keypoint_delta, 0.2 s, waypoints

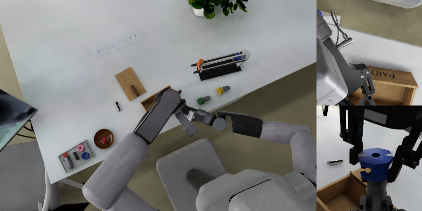R 58 977 228, -89 18 41, 35 -31 89, 25. L 44 911 207, 1 98 19, -77 13 -62, 39. Camera 1120, 0 98 22, 100 0 0

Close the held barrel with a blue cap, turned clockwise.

R500500500504496511495504488 L504504505506498505482505487
